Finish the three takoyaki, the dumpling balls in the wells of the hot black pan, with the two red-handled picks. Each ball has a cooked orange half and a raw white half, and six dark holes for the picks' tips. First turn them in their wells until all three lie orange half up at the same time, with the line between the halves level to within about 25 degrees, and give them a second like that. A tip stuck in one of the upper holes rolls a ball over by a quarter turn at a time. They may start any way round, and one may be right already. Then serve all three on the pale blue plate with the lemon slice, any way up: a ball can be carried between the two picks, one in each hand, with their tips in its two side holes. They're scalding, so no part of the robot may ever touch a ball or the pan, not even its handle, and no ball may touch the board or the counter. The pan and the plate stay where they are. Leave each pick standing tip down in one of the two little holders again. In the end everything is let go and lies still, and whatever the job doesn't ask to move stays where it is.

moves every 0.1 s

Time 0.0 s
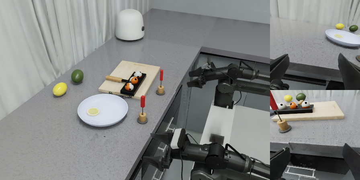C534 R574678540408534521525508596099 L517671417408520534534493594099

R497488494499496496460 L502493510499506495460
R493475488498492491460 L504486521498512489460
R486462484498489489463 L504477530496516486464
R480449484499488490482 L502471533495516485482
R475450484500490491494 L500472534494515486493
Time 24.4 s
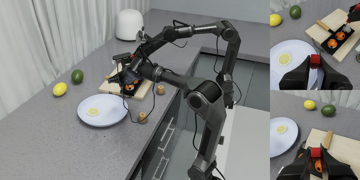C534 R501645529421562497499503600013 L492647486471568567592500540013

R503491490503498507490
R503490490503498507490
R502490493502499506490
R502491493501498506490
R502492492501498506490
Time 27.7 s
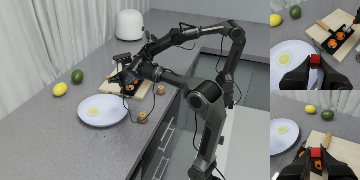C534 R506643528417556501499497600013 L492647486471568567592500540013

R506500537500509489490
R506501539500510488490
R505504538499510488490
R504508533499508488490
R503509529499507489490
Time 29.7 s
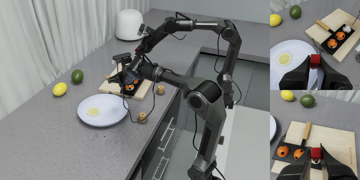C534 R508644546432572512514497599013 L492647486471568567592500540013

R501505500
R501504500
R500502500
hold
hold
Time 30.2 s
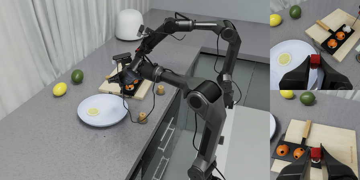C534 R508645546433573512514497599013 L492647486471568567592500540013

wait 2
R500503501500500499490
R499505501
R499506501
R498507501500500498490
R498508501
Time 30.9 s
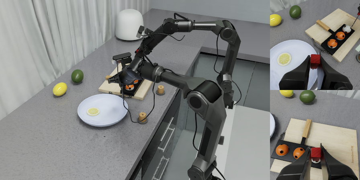C534 R508647546434574512514497599013 L492647486471568567592500540013

R498509501500500498490
R499507500
R500505501
R500503501
R500503501
R500503501
R498501500
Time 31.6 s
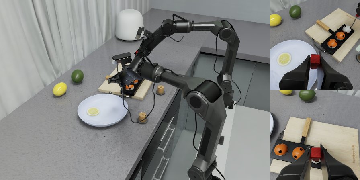C534 R507648546435575511514497599013 L492647486471568567592500540013

R496498500
R495496500
R495493500500500502490
R495494499
R494494499
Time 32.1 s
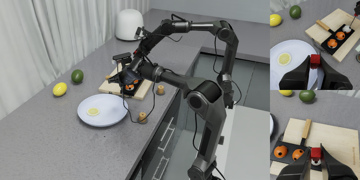C534 R505648546435575511514497599013 L492647486471568567592500540013

R493495498500499502490
R493496498
R493497498
R492497498
R492497498
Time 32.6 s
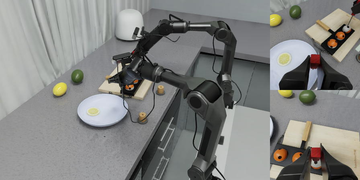C534 R503649546435575511514498599013 L492647486471568567592500540013

R492498498
R493498497501499501490
R493499497
R494498498
R496497499501499501490
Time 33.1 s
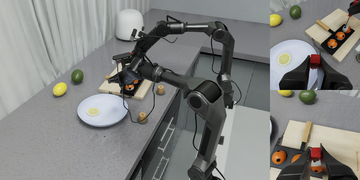C534 R501651546435576511514498599013 L492647486471568567592500540013

R497496498
R498494498
R499494499
R499495499
R500492498
R500490498
R500488497501499503490
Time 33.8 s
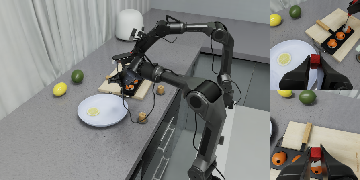C534 R500650546435575511514498599013 L492647486471568567592500540013

R500487497501499503490
R500488497501499503490
R502486497501499503490
R505485497501499504490
R506483497500499504490
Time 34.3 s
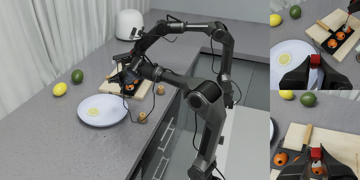C534 R500648546433574511513498599013 L492647486471568567592500540013

R507482496500499504490
R506486497500499503490
R507490496
R509492495
R511493494499499501490
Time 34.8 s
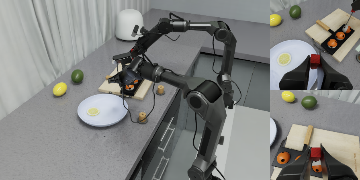C534 R502645545432572511513498599013 L492647486471568567592500540013

R512493493
R512494493499499502490
R511495493498498501490
R508495494
R508495496
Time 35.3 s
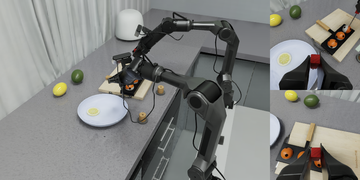C534 R505644543431572508511500599013 L492647486471568567592500540013

R510497499499500501490
R511499501
R508498502499501501490
R505498504
R503499506499502501490
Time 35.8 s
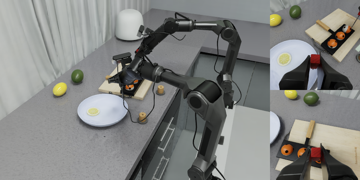C534 R508645543432573508512500599013 L492647486471568567592500540013

R502500507
R502500508500502500490
R502500507
R501500505
R501499502
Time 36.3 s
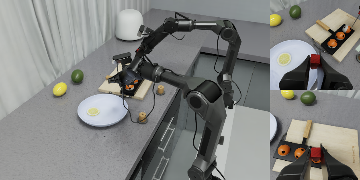C534 R508646546433573509514500599013 L492647486471568567592500540013

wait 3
R500502501499501500490
R499505501499501499490
R499507501
R498508500499500498490
R498510500
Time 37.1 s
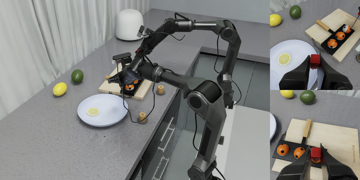C534 R508647546433574509514501599013 L492647486471568567592500540013

R497509500499501497490
R498507500
R498505500
R499503500
hold
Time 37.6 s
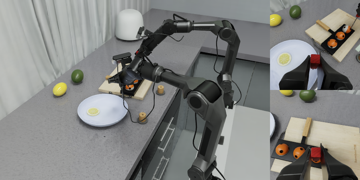C534 R508649546434575509514501599013 L492647486471568567592500540013

R498499501500500500490
R497497501
R496496501500500501490
R495496501
R495497502
R495497502500501501490
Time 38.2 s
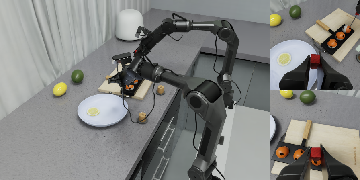C534 R506647546433574509515501599013 L492647486471568567592500540013

R495498502
R494498502
R493499503
R493499503
R494500503
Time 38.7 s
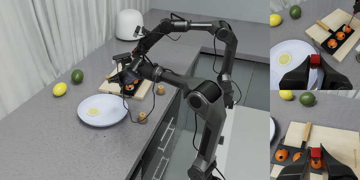C534 R504647547433574509515501599013 L492647486471568567592500540013

R494501503
R495501503
R495502503
R495502503
R494502503
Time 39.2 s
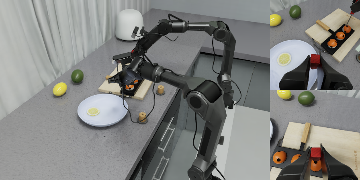C534 R502649548434574510515501599013 L492647486471568567592500540013

R495501502
R496500500500500500490
R497498500
R498497500
R499498499
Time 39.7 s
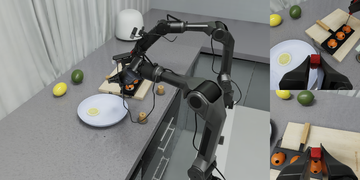C534 R501650548434575510516501599013 L492647486471568567592500540013

R500499498
R500496498
R500493498500500502490
R500490498
R500489498500500503490
R500488498500500503490
R501487498500500503490
R502485498501500504490
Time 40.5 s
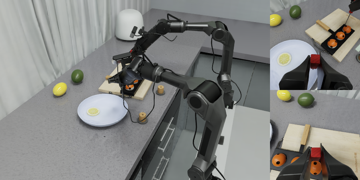C534 R500648548433574510515501599013 L492647486471568567592500540013

R503483498501500504490
R503482497500500505490
R503484498500500504490
R502487498501500503490
R501490498
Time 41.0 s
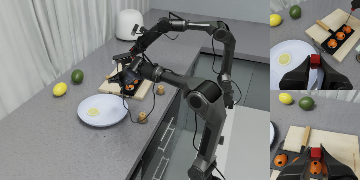C534 R501645548431572510516501599013 L492647486471568567592500540013

R501491498
R502491498
R502491498
R501492499
R501495499
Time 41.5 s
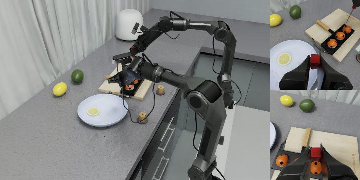C534 R501644548430571510515501599013 L492647486471568567592500540013

hold
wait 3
R500500494500498501490
R500499486500497502490
R501499474502494506490
R501500464503492510490
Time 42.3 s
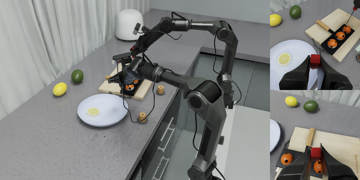C534 R502643542428568508511500599013 L492647486471568567592500540013

R502500459503490513490
R502499459502490514490
R501499467502492512490
R500499473501493510490
R499500477501494509490
